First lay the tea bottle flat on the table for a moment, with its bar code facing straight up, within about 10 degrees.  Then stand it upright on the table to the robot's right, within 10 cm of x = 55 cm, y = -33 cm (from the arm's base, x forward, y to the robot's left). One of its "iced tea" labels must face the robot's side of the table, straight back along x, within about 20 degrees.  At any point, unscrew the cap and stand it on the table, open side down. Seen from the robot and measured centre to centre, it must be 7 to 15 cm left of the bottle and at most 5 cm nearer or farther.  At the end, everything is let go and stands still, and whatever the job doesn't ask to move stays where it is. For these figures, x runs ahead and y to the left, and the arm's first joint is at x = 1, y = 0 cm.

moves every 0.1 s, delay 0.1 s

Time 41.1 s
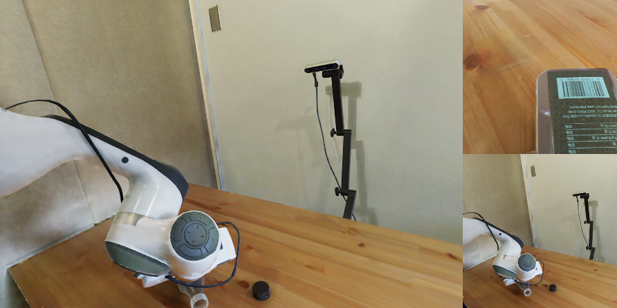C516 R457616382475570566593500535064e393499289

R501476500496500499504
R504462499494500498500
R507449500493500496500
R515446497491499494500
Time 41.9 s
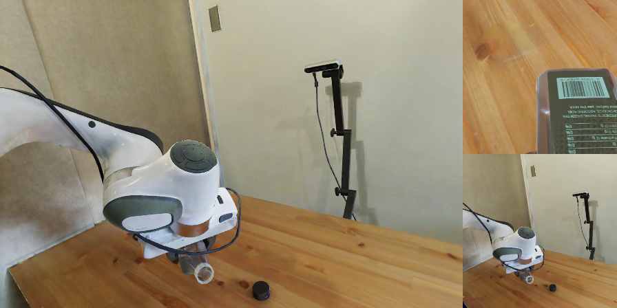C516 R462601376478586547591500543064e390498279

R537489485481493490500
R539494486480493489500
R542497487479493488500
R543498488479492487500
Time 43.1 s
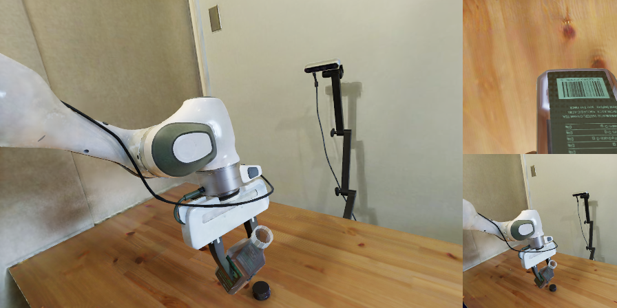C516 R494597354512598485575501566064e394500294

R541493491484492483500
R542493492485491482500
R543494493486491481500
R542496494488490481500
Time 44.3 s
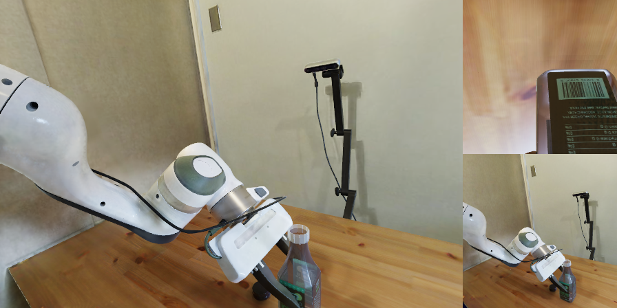C516 R520601338554571455561503579064e398503303

R504512511503498497500
R504511510504498498500
R504511510504498498500
R504511510504498498500
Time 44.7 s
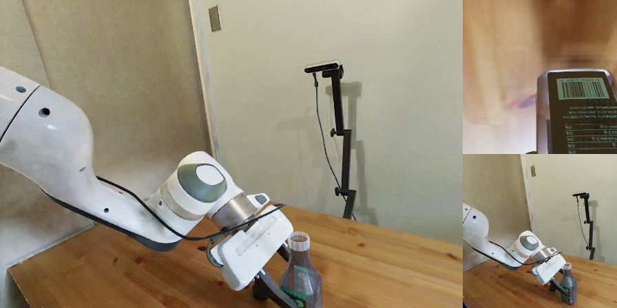C516 R520605339555570455561503580064e399504305

R503511510503498498500
R503510510503498498500
R503507510503498498500
R503504510504498498500
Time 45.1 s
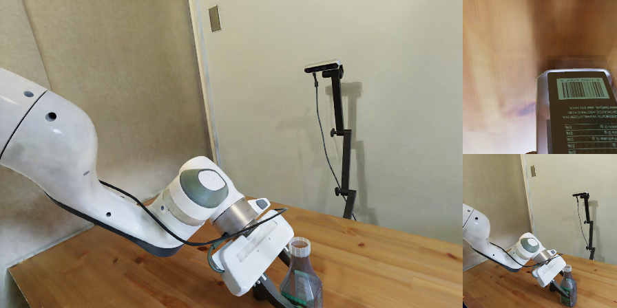C516 R520607338555570455561503579064e400505307

R502504510504498499500
R502504510504498499500
R501504509503498499500
R500504507
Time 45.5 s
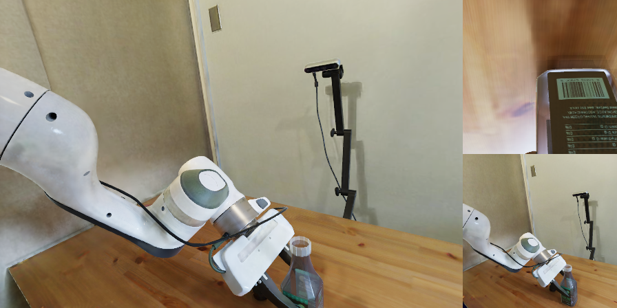C516 R521607340556570457560501580064e400505307

R499504505
R498504503
R498504503
R498504502
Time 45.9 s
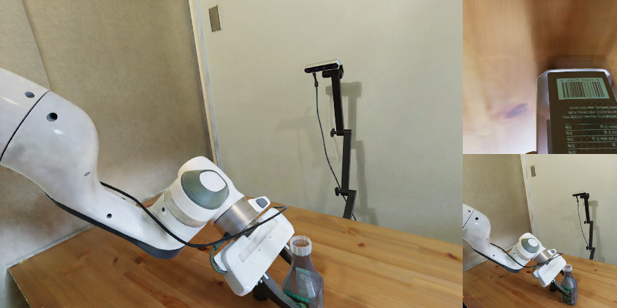C516 R522607340557570458559500581064e400505307

R498504502
R498504502
R498504502
R498504502
R498503502
R498503502
R498503502
R498503502
R498503502500500501516
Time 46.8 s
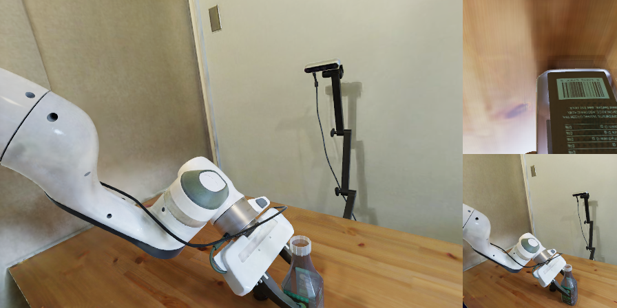C516 R522607340557570458559500581064e400505307

R498503502500500501516
R498502500500500501508
R500497498
R501493498
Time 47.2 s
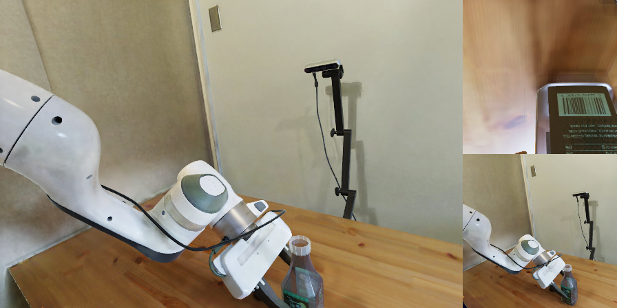C516 R521610341557571459558500581079e400505308

R501493498
R501483498
R500473499
R498463499
R495458499
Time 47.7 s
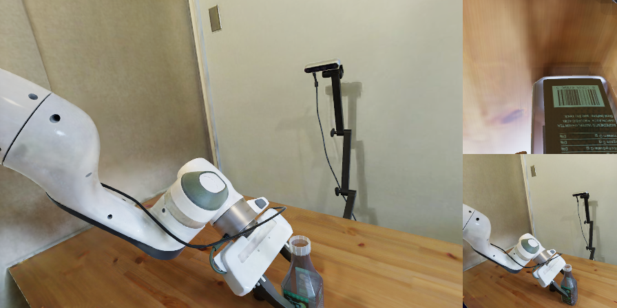C516 R522607342558570459559499581079e400505307

R485456505
R477457511
R467463518
R462469522
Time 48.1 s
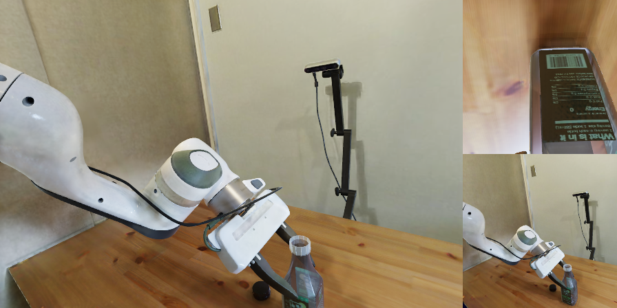C516 R521597343558570459559498580079e397503302

R464476520
R467480516
R472484512
R476486509
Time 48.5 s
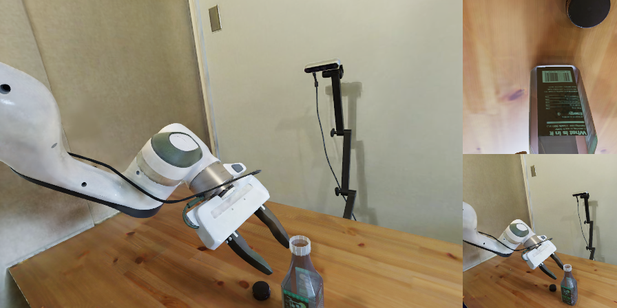C516 R511589351558570459558499581079e394501298

R479487507
R482489504
R484490503
R486490502
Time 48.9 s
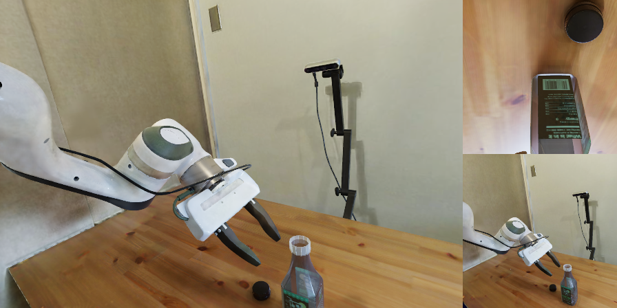C516 R506587354558571459558499582079e392500297

R486490502
R486490503
R485490503
R486490503
